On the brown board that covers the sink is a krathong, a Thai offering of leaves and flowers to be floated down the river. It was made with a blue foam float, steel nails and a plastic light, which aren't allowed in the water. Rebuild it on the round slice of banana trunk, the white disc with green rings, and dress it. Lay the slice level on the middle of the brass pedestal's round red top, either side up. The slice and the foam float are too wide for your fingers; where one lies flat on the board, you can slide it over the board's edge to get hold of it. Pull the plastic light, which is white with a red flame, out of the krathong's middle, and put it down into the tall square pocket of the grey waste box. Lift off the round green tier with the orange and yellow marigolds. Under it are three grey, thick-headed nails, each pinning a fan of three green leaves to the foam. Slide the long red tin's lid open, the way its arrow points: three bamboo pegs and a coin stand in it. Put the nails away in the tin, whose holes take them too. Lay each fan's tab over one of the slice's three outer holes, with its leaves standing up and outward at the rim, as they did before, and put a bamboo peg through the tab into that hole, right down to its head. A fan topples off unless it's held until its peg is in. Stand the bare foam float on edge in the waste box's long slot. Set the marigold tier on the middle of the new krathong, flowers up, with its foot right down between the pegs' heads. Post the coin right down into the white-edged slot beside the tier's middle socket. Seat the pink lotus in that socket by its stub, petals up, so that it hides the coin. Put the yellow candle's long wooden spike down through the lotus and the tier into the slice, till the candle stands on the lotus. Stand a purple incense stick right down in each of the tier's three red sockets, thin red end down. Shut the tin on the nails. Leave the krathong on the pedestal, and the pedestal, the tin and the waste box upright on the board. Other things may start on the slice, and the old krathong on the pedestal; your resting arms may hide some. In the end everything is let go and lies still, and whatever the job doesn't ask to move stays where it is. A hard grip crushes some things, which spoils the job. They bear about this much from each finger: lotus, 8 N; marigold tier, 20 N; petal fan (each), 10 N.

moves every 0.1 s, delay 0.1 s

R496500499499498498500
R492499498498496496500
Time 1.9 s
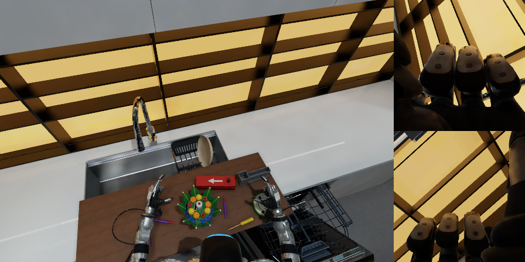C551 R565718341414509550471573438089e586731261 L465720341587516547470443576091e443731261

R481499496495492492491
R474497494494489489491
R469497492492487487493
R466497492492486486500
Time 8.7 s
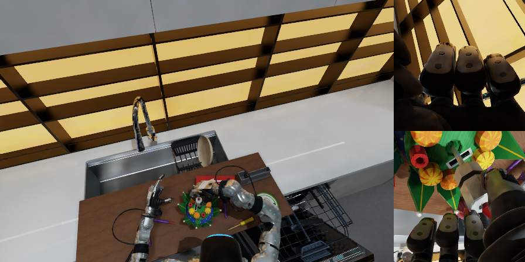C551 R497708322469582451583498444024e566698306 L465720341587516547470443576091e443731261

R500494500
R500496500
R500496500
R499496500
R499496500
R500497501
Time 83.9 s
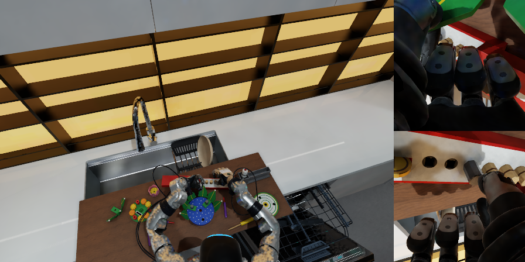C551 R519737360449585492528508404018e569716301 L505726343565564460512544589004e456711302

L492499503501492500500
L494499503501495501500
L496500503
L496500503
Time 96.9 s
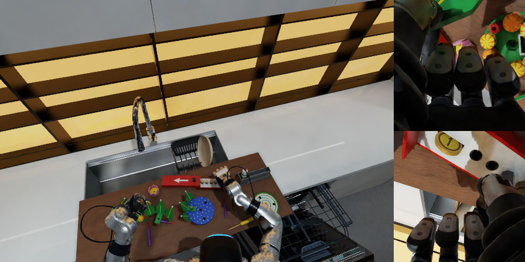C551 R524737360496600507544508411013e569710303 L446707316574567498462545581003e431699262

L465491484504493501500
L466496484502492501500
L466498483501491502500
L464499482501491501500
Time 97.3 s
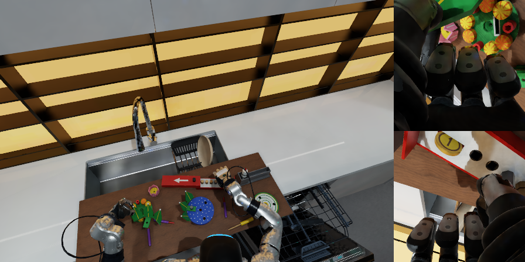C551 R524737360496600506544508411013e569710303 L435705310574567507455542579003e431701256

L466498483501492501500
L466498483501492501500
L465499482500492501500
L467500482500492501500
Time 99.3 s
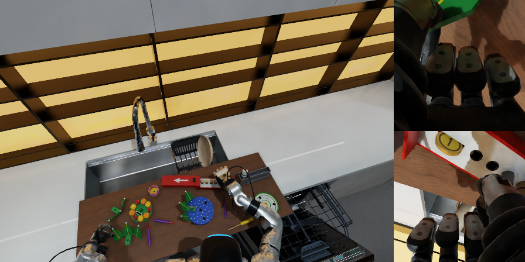C551 R524737360496600506544507411013e569709303 L410735298569569522439540568003e436713242

L500510498
L500510498
L500509497
L500506497
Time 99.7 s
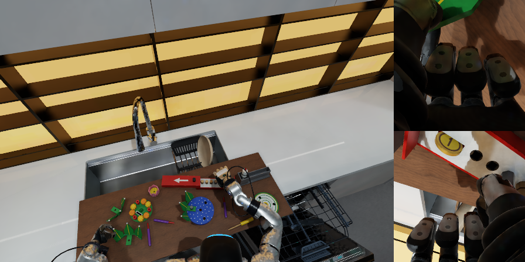C551 R524737360496600506544507411013e569709303 L410738299570568523439540569003e436714242

L499504497
L499502497
L499502497
L500502497
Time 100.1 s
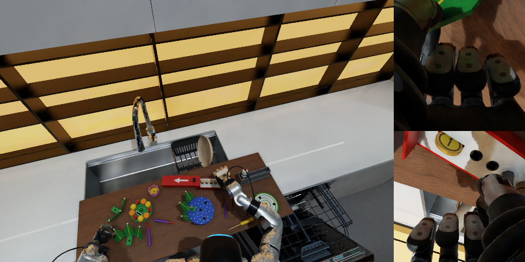C551 R524737360496600506544507411013e569709303 L410739299570568523439540569003e436715242

L500502497
L500501498
hold
hold
hold
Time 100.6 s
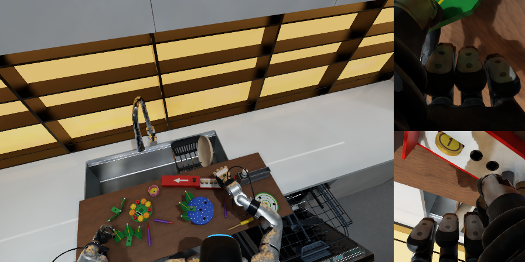C551 R524737360496600506544507411013e569709303 L410739298569568522439540568003e436715242

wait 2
R500502500500500498490 L500500500501500500500
R501504500499500496490 L500501499503500501500
R501505500499500494490 L500503498505500501500
R500504501499500494490 L500504498507500502500
R499502501500499496490 L499504498507500502500
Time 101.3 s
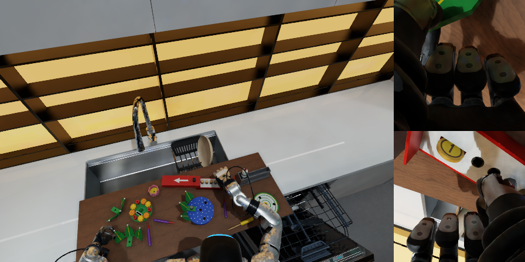C551 R525738360501600505544504410013e569709304 L410740297569568524439538569003e437716241

L499504499507500502500
R499500501 L499504500505500502500
R499500501 L499506499503499501500
R499502501 L499506499
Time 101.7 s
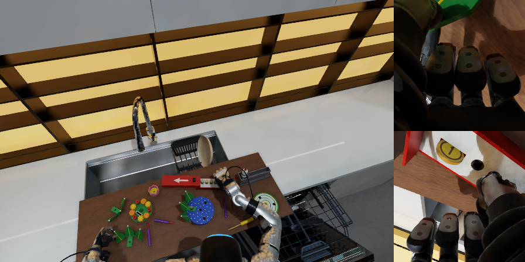C551 R525739360503600504545503411013e568709304 L410741297568568528439531573003e439719240

R499504501 L499506499
R499506501 L499506498
R499508500 L499506498
R499508500 L499506498
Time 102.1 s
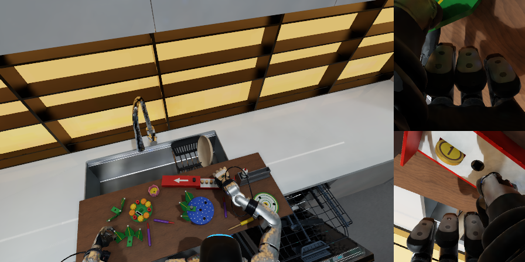C551 R525740360503600505545503411013e568710304 L410741297567568529439529574003e439719240

R499508500 L499506498
R500507500 L499506498
R500506500 L499506498
R500504500 L499506498
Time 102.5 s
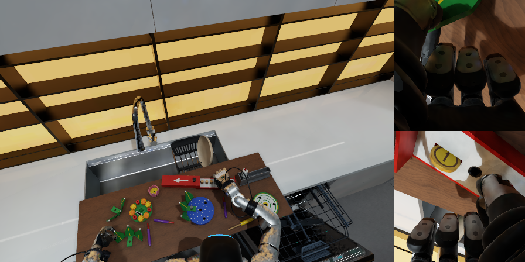C551 R525742360503600505545503411013e568711304 L410741297567568529439529574003e439719240

R499503500 L499506498
R499502500 L499506498
L499506498
L499506498
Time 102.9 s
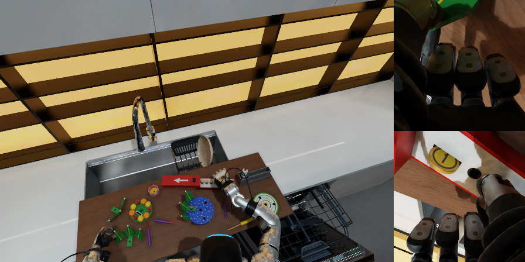C551 R525743360503600505545503411013e568711304 L410741297567568529439529574003e439719240

L499506498
L499506498
L499506498
L499506498
L499506498
L499506498
L499506498
L499506498
R500500500500500500514 L500505498
R500500500500500500511 L500503499
R500499500500500500506 L500502499
L500501499
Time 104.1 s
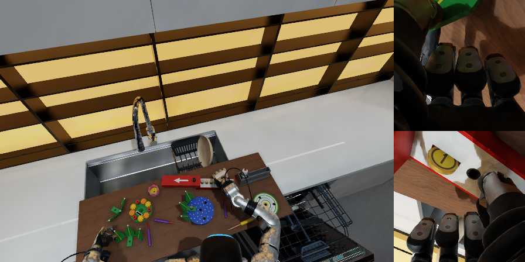C551 R525743360503600505545503411017e568711304 L410741298567568529438529573003e439719240

hold
hold
R500494500 L500501499499499499509
R500490500 L500501499499499499509
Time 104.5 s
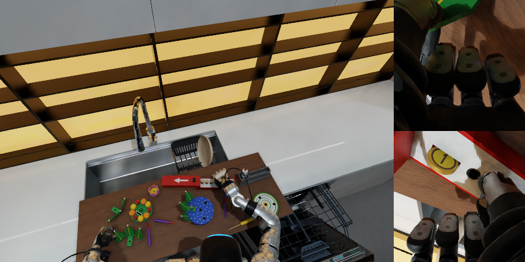C551 R525743360503600505545503411017e568711304 L410741298567568530438530573003e439719240

R500487500 L500501499499499500505
R499490500
R499491500 L501500500500500500511
R499490500 L500500500501500500511
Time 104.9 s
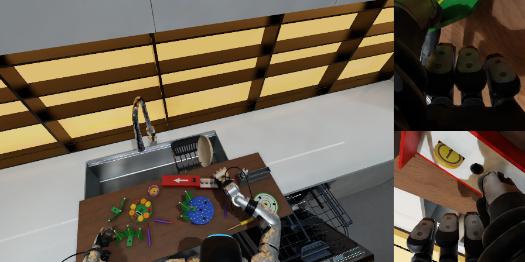C551 R525741360504600505545502411017e568710304 L410741297567568530438530572007e439719240

R499488500 L500500500501500500506
R499487500
R499490500
R499493500 L500499501500500500508
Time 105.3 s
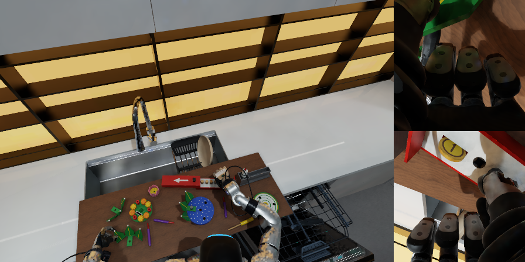C551 R525738360504600505545503411017e568709304 L410742297567568530438530572014e439719240

R499495500 L500499501500500500508
R499495500 L500499500500500500505
R500497500
hold
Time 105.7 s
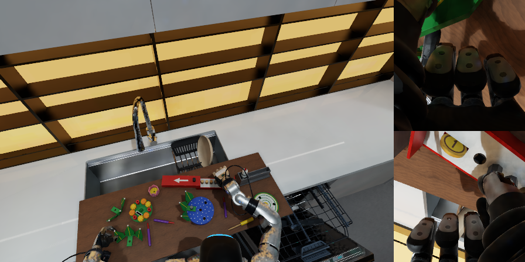C551 R525737360504600505545503411017e568708304 L410742297567568530438530572020e439719240

hold
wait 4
L497497499
L495495498
L489491495
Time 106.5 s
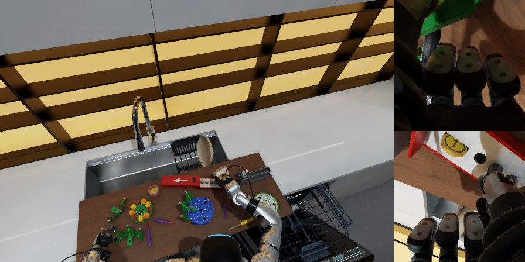C551 R525737360503600505545503411017e568708304 L410741297567568529438530572020e439718240

L486488493
L484481493
L484477492
L488465494
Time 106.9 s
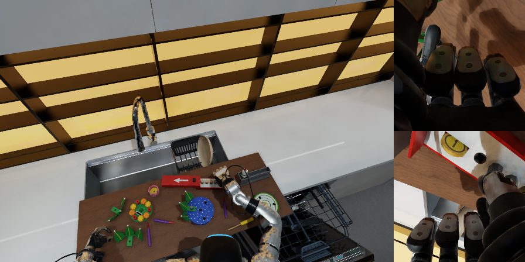C551 R525737360503600505545503411017e568708304 L405736295567569529438530572020e437714242

L492456495
L500451498503501500500
L505452500504502500500
L514465502507507503500
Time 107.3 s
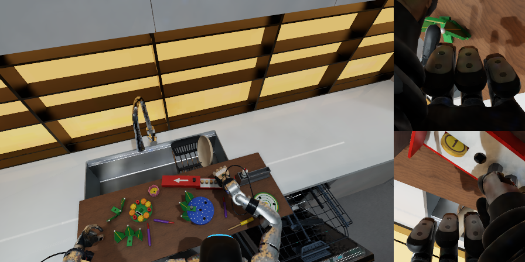C551 R525737360503600505545503411017e568708304 L403720294566569528438530573020e434707243

L521477505509511505500
L528490506511515508500
L532495507511517509500
L533498507512518510500e508513486
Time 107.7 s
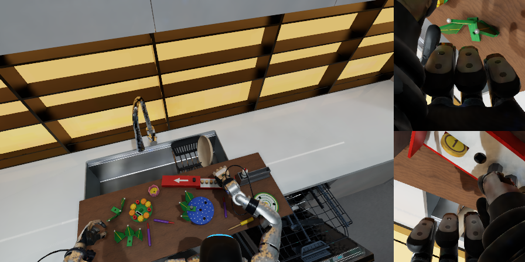C551 R525737360503600505545503411017e568708304 L410713295565571527447518583020e435707241

L533498508512518511500e508511488
L534499508512519510500
L535500509512519510500
L534501508512519510500
